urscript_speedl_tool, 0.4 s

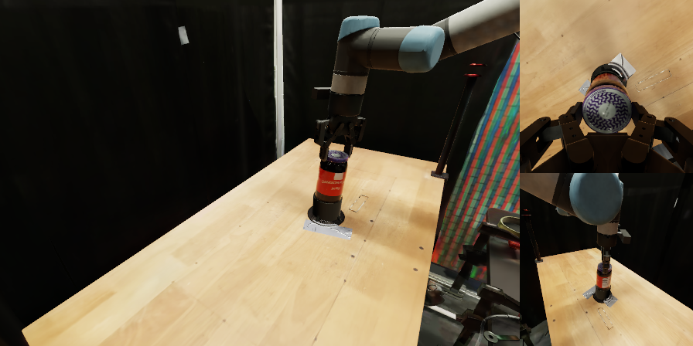R 189 270 602, -6 100 -3, 93 7 37, 63. Camera 464, -1 47 88, 100 3 0

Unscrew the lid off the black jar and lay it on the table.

speedl(in_tool([0.001, -0.007, 0.008, -0.04, 0.02, 0.00]), a=5)
rq_move(185)
